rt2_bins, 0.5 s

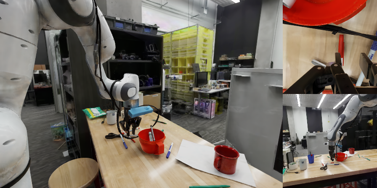R 533 46 52, 0 3 -100, -94 34 1, 34. Camera -44 -406 432, 82 54 -20, 54 -84 -1

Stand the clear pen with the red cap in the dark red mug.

0 128 128 125 128 129 129 157
